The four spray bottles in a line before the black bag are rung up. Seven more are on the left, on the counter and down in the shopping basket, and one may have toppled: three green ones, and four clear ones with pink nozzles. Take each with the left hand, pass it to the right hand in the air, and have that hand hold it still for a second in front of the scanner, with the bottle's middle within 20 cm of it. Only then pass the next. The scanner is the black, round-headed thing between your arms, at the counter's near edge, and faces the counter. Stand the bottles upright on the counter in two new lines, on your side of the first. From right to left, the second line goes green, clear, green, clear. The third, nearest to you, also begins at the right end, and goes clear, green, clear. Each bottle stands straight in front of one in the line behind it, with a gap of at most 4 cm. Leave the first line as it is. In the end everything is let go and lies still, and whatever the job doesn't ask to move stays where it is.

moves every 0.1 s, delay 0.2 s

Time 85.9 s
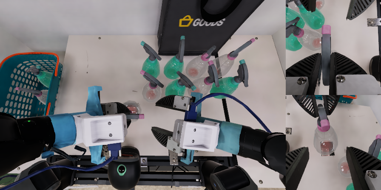C574 R506590263424558529516474595058 L487589263556579522505524403012

L502496504
L501498502
hold
hold
hold
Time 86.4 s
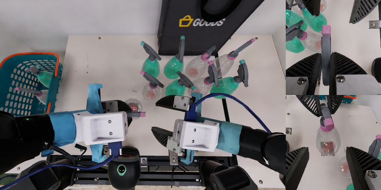C574 R506590263424558529516474595058 L488588264558578524505525403012

R486504502500495498500
R472508505500489497500
R475505507501491498500
R476504512502492498500
R475503513502493499500
R475500512502493500500
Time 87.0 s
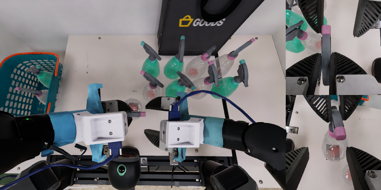C574 R499594261423562518503475597058 L488588264558578524505525403012

R478499511502497501500
R481499511
R483498510
R485498510
R488496510501501501500
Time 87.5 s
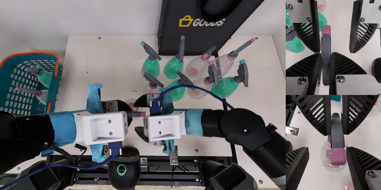C574 R492596263423563512494475597058 L488588264558578524505525403012

R489496510
R489496509
R489498509
R490498509501503502500
R492496509500503502500
